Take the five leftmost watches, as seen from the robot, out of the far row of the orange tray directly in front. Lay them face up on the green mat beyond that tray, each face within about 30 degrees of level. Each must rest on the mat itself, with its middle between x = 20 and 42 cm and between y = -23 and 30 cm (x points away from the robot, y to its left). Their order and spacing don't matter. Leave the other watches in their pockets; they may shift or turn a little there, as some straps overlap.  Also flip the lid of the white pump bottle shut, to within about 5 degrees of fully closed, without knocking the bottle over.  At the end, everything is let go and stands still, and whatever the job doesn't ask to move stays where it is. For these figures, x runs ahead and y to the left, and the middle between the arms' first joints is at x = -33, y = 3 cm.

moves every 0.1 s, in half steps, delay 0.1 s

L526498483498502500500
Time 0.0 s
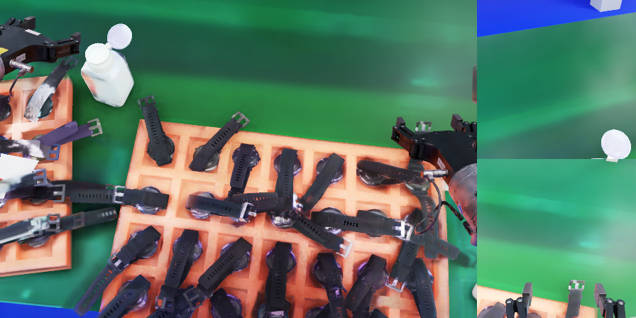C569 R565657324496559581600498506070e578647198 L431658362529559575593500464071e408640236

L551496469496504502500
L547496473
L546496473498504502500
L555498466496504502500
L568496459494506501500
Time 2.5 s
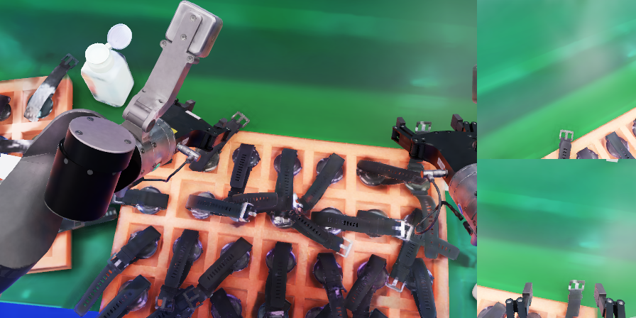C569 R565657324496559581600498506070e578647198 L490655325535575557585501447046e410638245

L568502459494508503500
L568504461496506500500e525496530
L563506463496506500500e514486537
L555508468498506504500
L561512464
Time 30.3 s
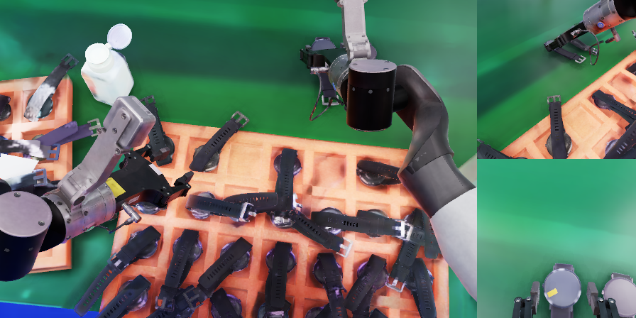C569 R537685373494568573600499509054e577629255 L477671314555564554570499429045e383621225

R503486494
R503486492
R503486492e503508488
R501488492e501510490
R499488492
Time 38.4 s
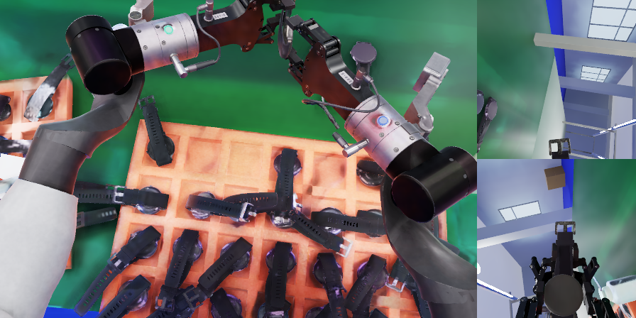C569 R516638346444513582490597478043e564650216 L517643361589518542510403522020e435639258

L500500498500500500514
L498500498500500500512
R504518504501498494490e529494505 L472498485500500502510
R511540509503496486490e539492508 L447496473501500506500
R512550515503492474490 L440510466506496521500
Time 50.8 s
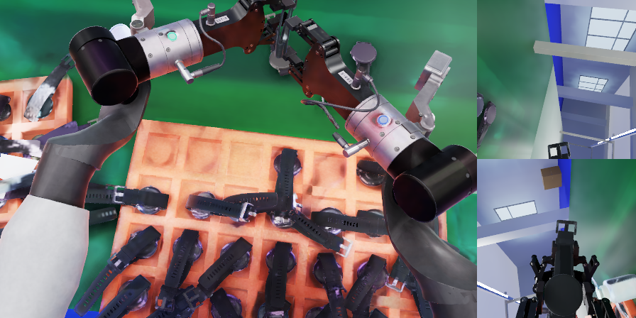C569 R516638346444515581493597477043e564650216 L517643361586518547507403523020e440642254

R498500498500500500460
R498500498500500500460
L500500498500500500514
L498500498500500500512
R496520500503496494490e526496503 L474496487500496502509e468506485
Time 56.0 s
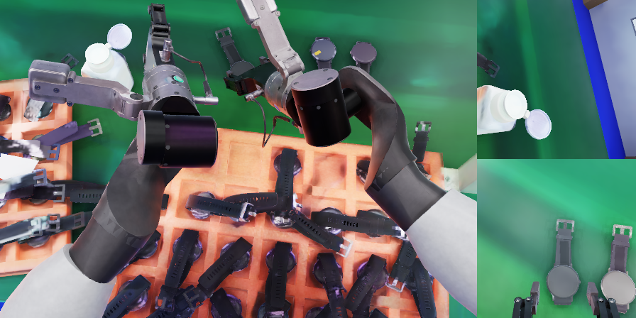C569 R503681360467569564589500546054e575629256 L467656360475547585520417552070e437647244

R504492498
R504496500
hold
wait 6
R509484475500506498500 L479504512
R517468452500512498500 L458510524
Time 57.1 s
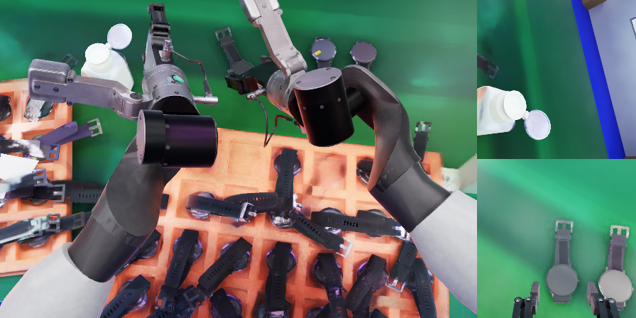C569 R504679358468570564590499545054e576629255 L466657361475547585520417552070e436646245

R508476463500506502500 L462504520
R508478461498506502500 L480508520
R519468450498512500500 L489514529
R515462446500512502500 L487516533
R516466444500512502487 L493500525
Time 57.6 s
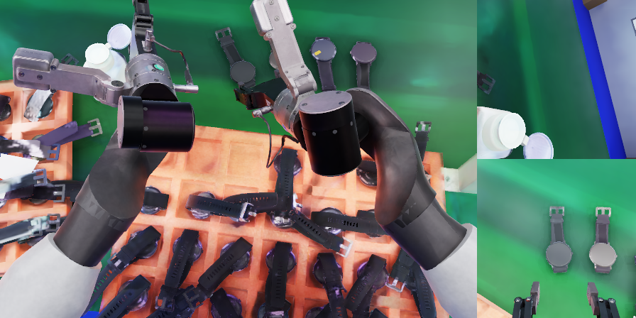C569 R508672347475570567593499536054e579634246 L460660367475547585520417552070e434645246

R518466442498512500487 L496484517
R515470446498512500491 L495478513
R514472442500512502500 L493474507
R515478434498512502500e510514461 L490468501
R514484442498512502500e513508471 L490468501
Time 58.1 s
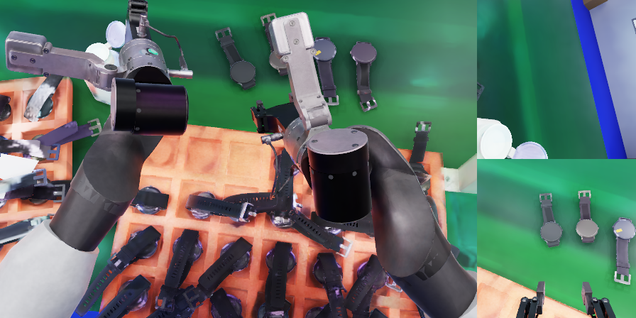C569 R514664333483571568597499524042e579641236 L458656370475547585520417552070e434644249

R519500446500512500500 L486468497
R518518438498512500500 L479470492
R513522448498510500500 L481476492
R511528455498508500500 L476486486
R515536450498510500500 L472490479
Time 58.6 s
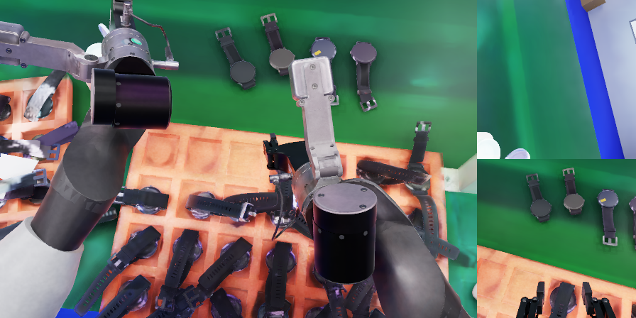C569 R518665320491571570599500513042e581644226 L454649368475547585520417552070e430644249

R508526465498506498500 L463498476
R498512484e486510477 L463506474e486512463
Re480510484 L467516475e492514463
R496500498 L474522479
L482522484
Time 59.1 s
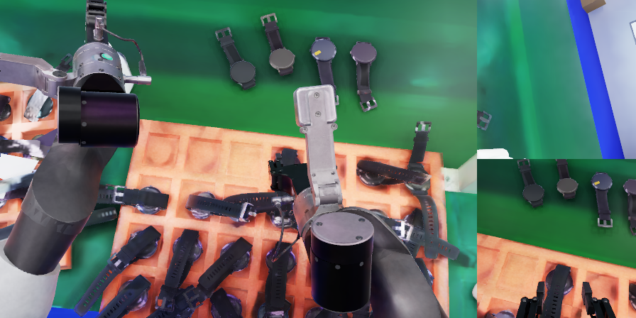C569 R520669315494572569600499510042e581645219 L446650363475546585520417552070e426646243

L485520489
L489520491
Re487506489 L491520493
Re487506489 L495512494
R498502498 L498506496
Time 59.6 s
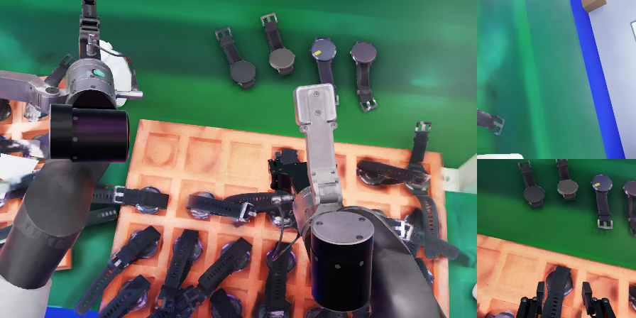C569 R520668315494572569599499510042e580646218 L444654361475546585520417551070e424647238

L501486492
L507468485
L523474468e520510482
L534492454e529518465
L537514450
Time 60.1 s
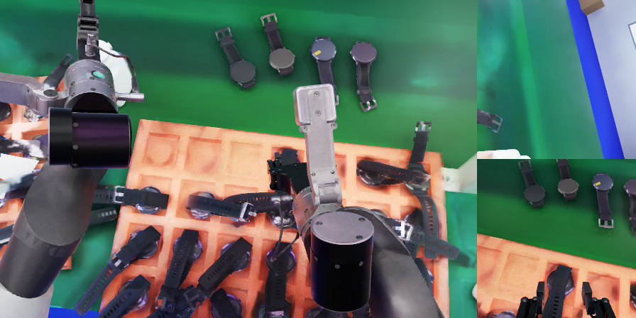C569 R520668315494572569600499510042e579646218 L446650356474546585521417551070e425647237

L527512465
Re489506489 L521510472
Re489506489 L517508474e523510473
L518508476e527510473
L514508480
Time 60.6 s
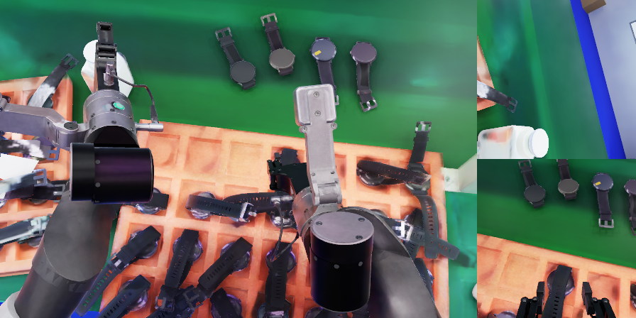C569 R520669315494572569600499510042e578647217 L451652348475546585521417552070e429650230

L511504485
L511502487
L511504487
L511504487e518506482
L509504487e520506482
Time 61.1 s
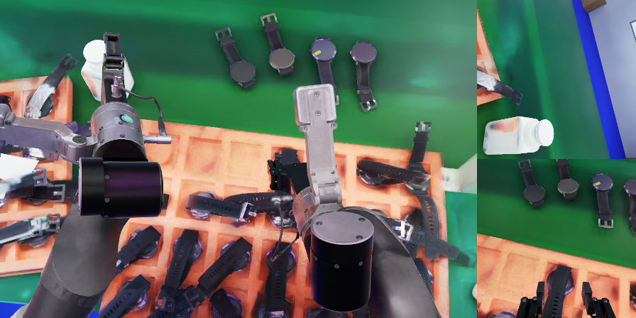C569 R520669315494572569600499510042e578647217 L454653345475546585521417552070e431651227

L505504491
hold
hold
hold
R498518502494508501500
R497534506486518501500
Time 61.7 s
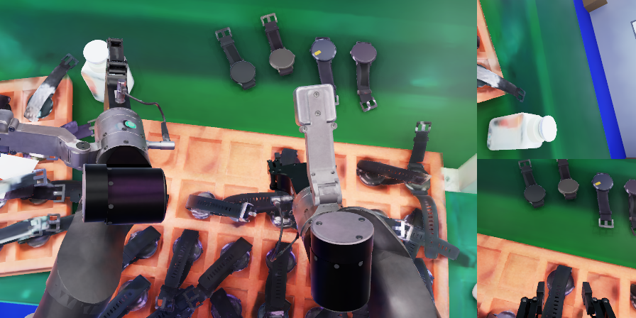C569 R520669315494572569600499509042e576647217 L454653344475547585520417552070e433651225

R493550509482522502500
R491558513484522500500
R495552515490512499500e456508504
R498542516e480504498
R501532508
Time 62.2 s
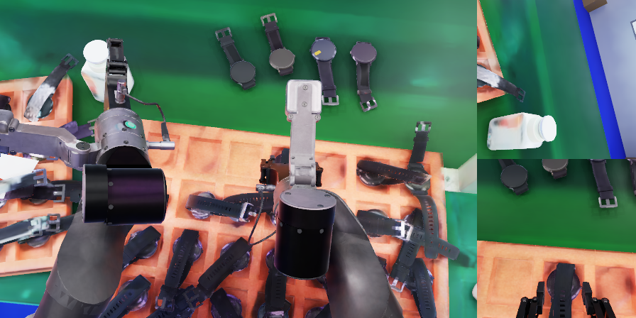C569 R519681318504579561600499495042e565650218 L454653344475547585520417552070e433651225

R502522502
R502510498500502500460
R502504498500500500460
R500504498500500500466
R502506496498500500466
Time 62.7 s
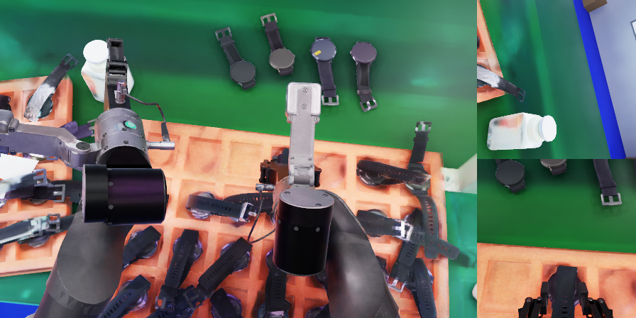C569 R519684319504579561600500494034e565650218 L454653344475547585520417552070e433651224

R502506496498500498466
R502494496510500499490 L508498499502504496494
R500484496522500498472 L516496498501510494494
R501478494528498497481 L518496498501514494500
R495472494528498499481e518500460 L518496498503516492500
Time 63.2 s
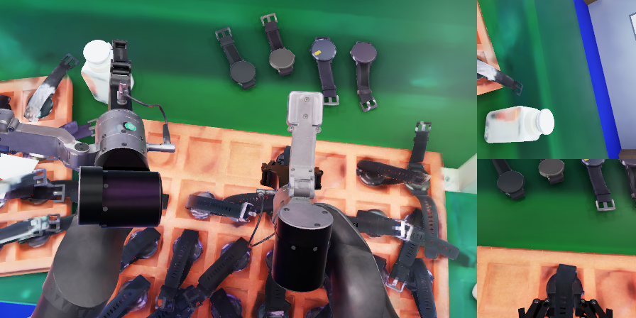C569 R519682319505573569600500493019e567650216 L457653344481547586520416550065e432651223

R500484500516498498481e497504470 L520496496503516492500
R496496504 L520496496501516492500
R504494538 L520494498501516492500
R505494566 L516494498503516494500
R506490558 L510498497502510496500
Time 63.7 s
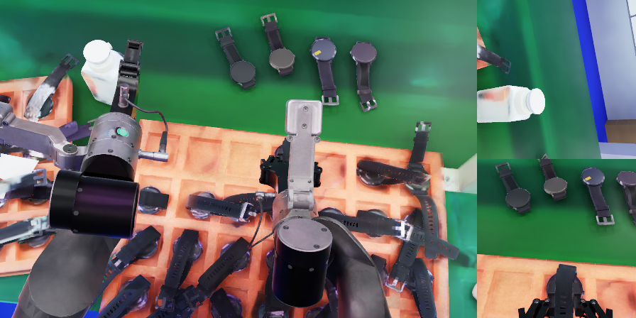C569 R519680322504566575600500495019e569650213 L463651343498545589520413545065e428651221

R506490558502502504490 L510500497500510496500
R500500500500500500490 L500500500500500500500
R500500500 L500500500500500500500
R504492504 L510504499
R502494500
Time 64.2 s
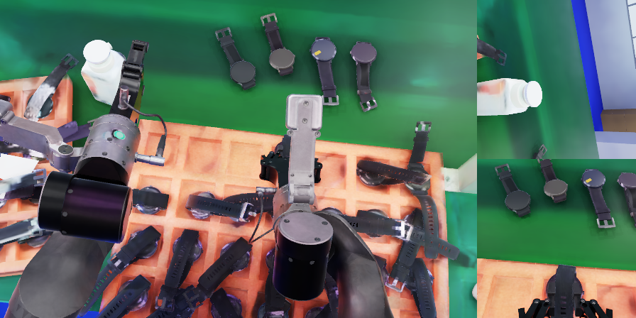C569 R519680322504567575600500495018e568650214 L465651343504545589520412544065e427651220

R502494502
R502494502
R500492500496502500490
R502490500492502499490
R498486502492502501490
R498484502492502501490
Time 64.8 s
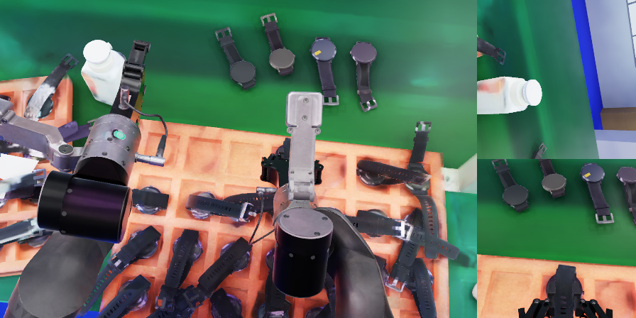C569 R520680321505570571600499494018e566650214 L465651343504545589520412544065e427651220

R498486502
R498490504
R500494504
R500494504
R500494504e491502495
R498494504e491502495
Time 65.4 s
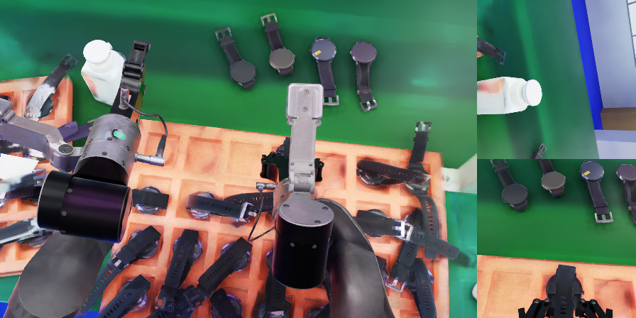C569 R520679321505572569600499494018e564651215 L465651343504545589520412544065e427651220

R496498498
R500500500
hold
hold
hold
